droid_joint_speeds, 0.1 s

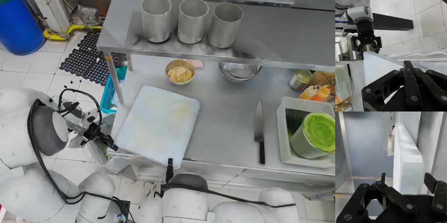R joints 90 48 0 -137 -92 89 93, 271 37 20, 100 3 3, 3 -2 -100, 76. L joints 59 7 -34 -151 -31 116 64, 288 300 84, -27 -70 -67, 16 65 -74, 0. Camera -33 46 1083, 48 3 -88, 10 -99 2

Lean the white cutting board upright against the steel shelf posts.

[0.02, 0.01, -0.01, 0.01, 0.01, 0.02, 0.00, 0.14, 0.00, 0.00, 0.00, 0.00, 0.00, -0.01, 0.00, 1.00]
